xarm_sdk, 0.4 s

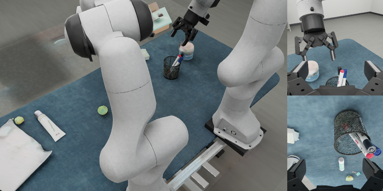R 437 -359 182, 11 56 -82, -98 18 -1, 85. L 467 -197 302, -47 -82 -32, -87 50 0, 85. Camera -274 504 963, 51 -45 -74, -66 -75 0
right.set_servo_cartesian([436.7, -359.3, 181.7, -179.4, 34.9, -100.1])
right.set_gripper_position(847)
left.set_servo_cartesian([466.7, -197.4, 302.0, -179.3, -71.6, -120.4])
left.set_gripper_position(848)

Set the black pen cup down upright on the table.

right.set_servo_cartesian([435.6, -362.4, 187.6, -179.5, 35.1, -100.1])
right.set_gripper_position(848)
left.set_servo_cartesian([466.6, -197.4, 302.0, -179.3, -71.6, -120.4])
left.set_gripper_position(850)
